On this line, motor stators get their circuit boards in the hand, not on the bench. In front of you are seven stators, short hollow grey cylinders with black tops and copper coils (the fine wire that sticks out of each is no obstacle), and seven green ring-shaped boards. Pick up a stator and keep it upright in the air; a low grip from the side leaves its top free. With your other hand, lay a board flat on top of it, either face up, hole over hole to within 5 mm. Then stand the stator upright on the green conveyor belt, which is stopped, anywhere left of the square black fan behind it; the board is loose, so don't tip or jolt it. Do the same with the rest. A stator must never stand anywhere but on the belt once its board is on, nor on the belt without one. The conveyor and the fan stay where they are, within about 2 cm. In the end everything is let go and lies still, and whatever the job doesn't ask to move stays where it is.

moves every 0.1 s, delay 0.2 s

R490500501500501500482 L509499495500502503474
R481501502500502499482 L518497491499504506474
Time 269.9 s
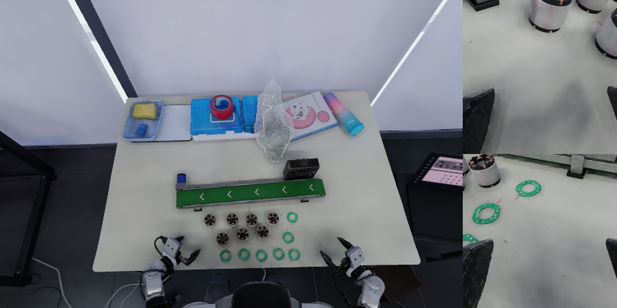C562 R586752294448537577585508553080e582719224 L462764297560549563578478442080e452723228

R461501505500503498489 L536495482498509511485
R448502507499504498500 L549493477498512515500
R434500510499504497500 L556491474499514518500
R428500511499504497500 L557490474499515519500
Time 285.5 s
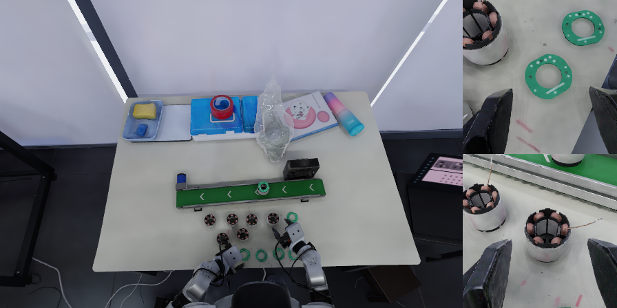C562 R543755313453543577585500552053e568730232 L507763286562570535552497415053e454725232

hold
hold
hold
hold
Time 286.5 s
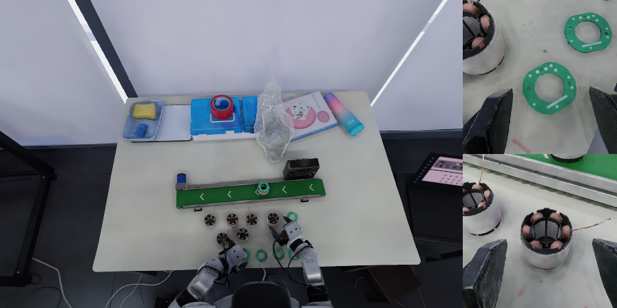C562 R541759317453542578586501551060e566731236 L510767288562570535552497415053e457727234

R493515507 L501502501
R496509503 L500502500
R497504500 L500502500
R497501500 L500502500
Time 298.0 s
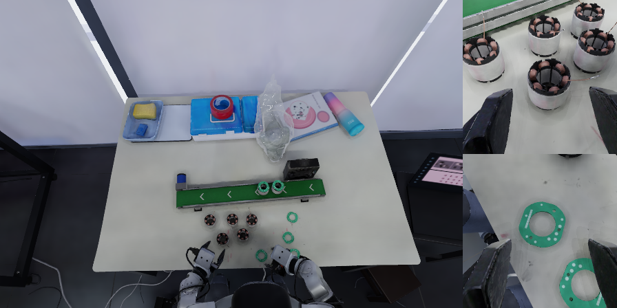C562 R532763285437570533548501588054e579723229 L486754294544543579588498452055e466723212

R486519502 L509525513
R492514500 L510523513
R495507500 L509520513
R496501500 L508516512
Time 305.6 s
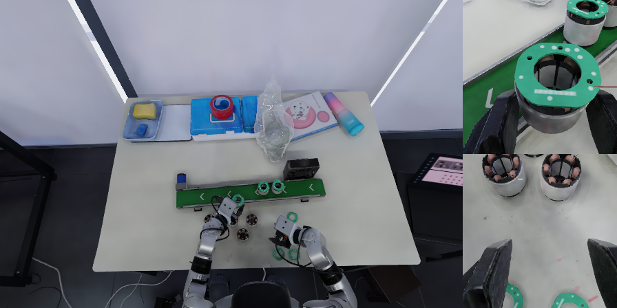C562 R538753304437572530545502589053e581722250 L507751336555543572580499440043e473730257

R542515494502503501500 L520514521
R533511495501503501500 L513518513
R519505498 L506517506
R512502498 L501513505
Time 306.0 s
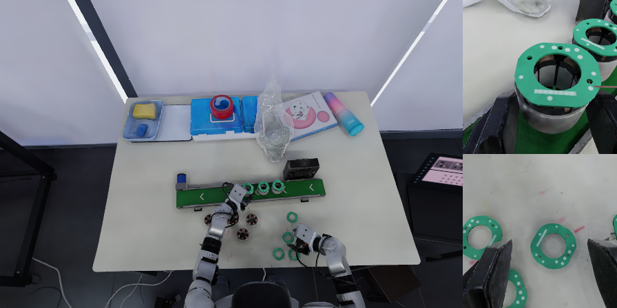C562 R554760301437571532547501588053e585720241 L516754346558544569578497437043e479724269

R507500499 L501506503
R506500499 L500505501
R506500499 L500505499
R505500499 L499505499
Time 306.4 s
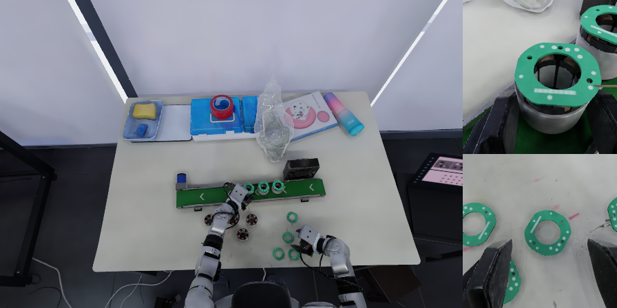C562 R556761301437570533547500588053e585720240 L516757348558542570578498437043e481723272

R504500499 L499504499
R502500500 L500504499
L500504499
L499504499
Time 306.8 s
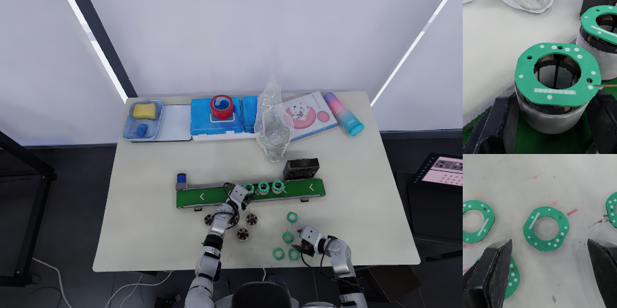C562 R558761301437570534548501588053e586719240 L516757348558542570578499437043e481722272

L499504499
L500504499498500501514
L499504499498500501511
L494498492499500501507
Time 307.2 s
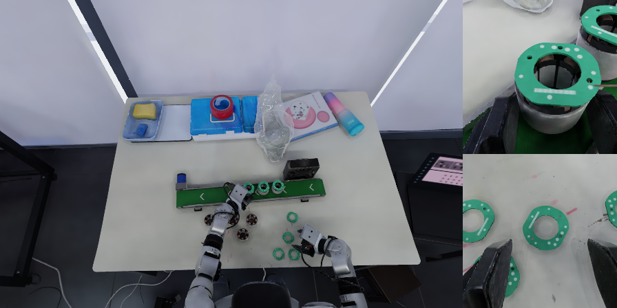C562 R558761301437570534548501588053e586719240 L516757348558542570578498437043e481722272

L489493485
L477488473
L467484467501499500500
L455486461502496500500
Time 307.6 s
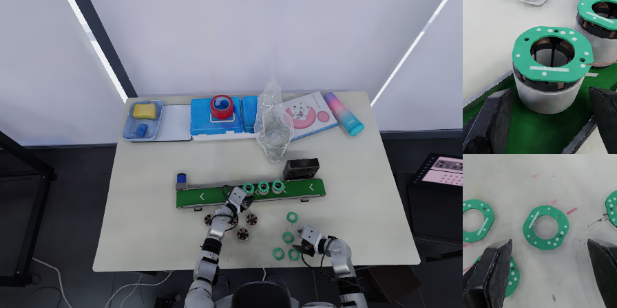C562 R558761301437570534548501588053e586719240 L514758344557544569578497438053e478726267

L451487460502494498500
L445490460503493498500
L443491460503492499500
L446491463504493499500
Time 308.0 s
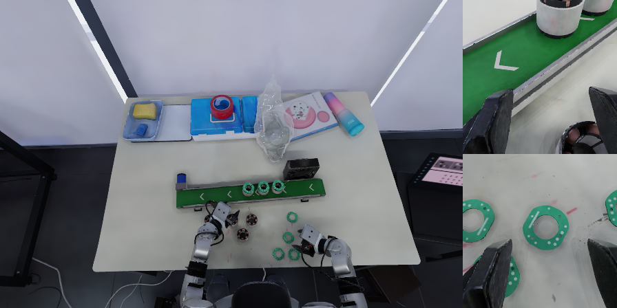C562 R558761301437570534548501588053e586719240 L500757331553546571581497441053e470731252

L449492466504493499500
L460493475503494499500
L468493482503495500500
L482493492503498501500
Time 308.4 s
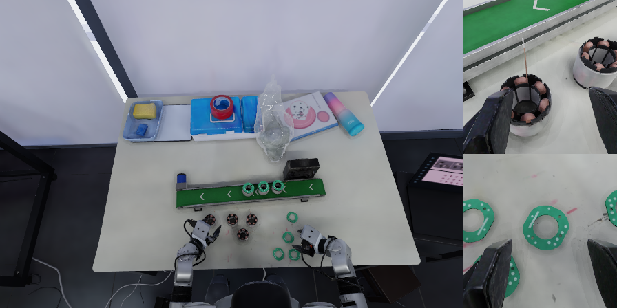C562 R558761301437570534548501588053e586719240 L481758314547546576586496449053e463730234

L490495497
L495496499
L496497499
L495498499
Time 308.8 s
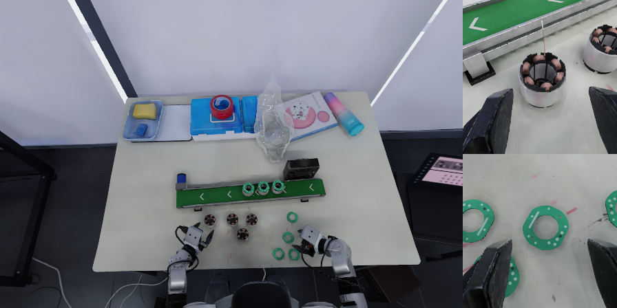C562 R558761301437570534548501588053e586719240 L476757311545544578587497452053e461729229

L495498499
L497498499
L498499499
hold
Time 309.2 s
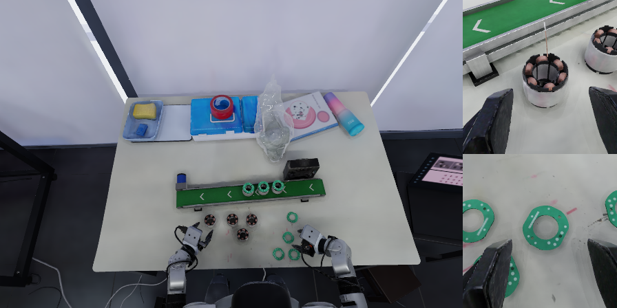C562 R558761301437570534548501588053e586719240 L475756311544544578587498452053e461729229

hold
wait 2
R494508503 L503508506500500500509
R488516506 L506516512500500500509
R486522505 L509524517499500500506
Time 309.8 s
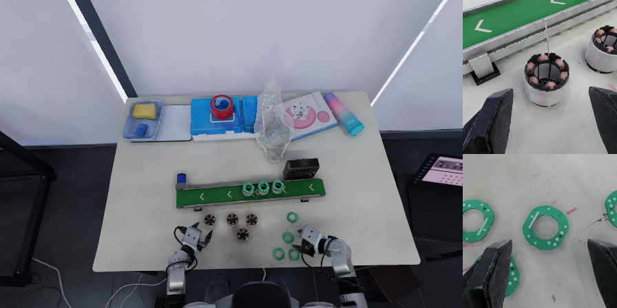C562 R558761301437570534549501587053e585720240 L475756311544544578588498452054e461729229

R488524502 L510527518
R493516500 L511525516
R495509499 L510522514
R497504499 L507515508
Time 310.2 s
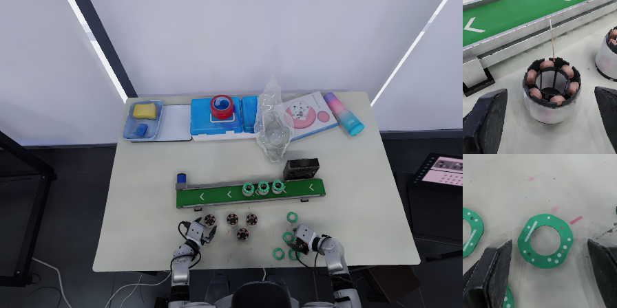C562 R554766303437570534549502587053e583722242 L477761316545543579587497452061e463730235

R497502499 L505508503
R497501499 L503504500
R497501499 L504502501
R497501499 L503502501
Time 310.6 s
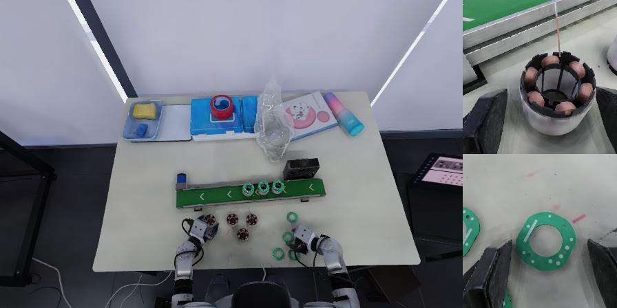C562 R554768303437570534549502587053e582722243 L478766320544544578588497452061e465731239

R498501499 L503502500
L502500501
L502500501
hold
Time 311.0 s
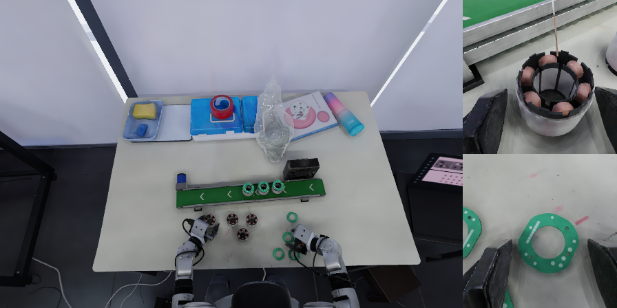C562 R553768303437570534548501587053e582722243 L479766320545544578587497452061e465731239

hold
hold
hold
R500500500500500500478 L500500500500500500471
R500500500500500500478 L500500500500500500471
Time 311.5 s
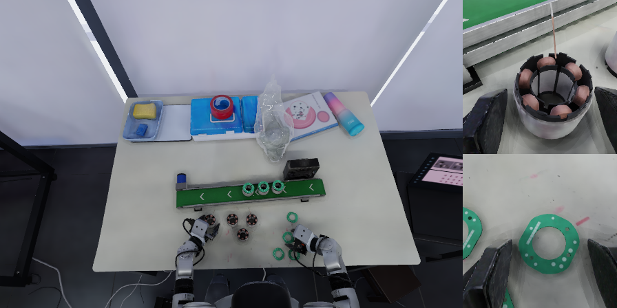C562 R553768303437570534548501588053e582723243 L479766320545544578587497451061e465731239

R500500500500500500487 L500500500500500500482
R500500500500500500489 L500500500500500500490
R500500500500500500490 L500500500500500500490
R500500500500500500490 L500500499500500500490
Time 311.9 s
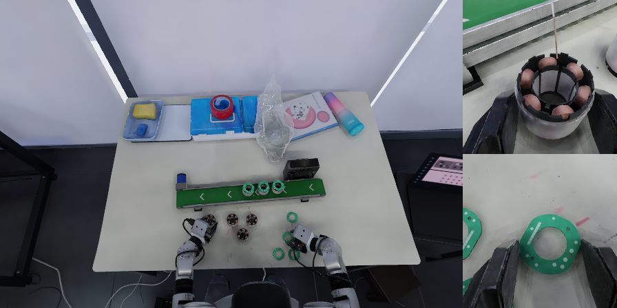C562 R553768303437570534548501588043e582723243 L479766320544544578587497452044e465732239

R501490499 L500488499
R501481499 L500477499
R488468503500499500490 L509459499501501500490
R475459509 L518445501502502499490
R456459513501498501490 L541460500502506499490
R445464514500497501490 L558482499501508499490
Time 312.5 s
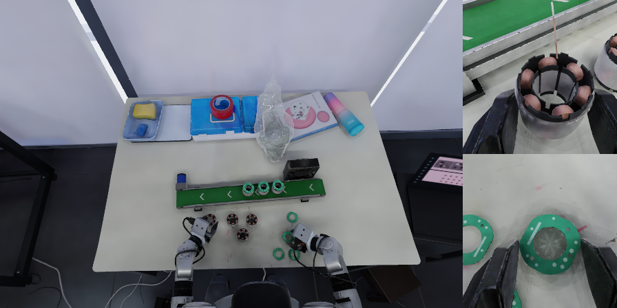C562 R551762303437571533547501588043e583722243 L481759319545545577587497451044e464731238

R438469513499496500490 L555497499501508500490
R438472511498496499490 L542500499501506501490
R444476510498497498490 L522499500502504501490
R449479509498498498490 L512497501
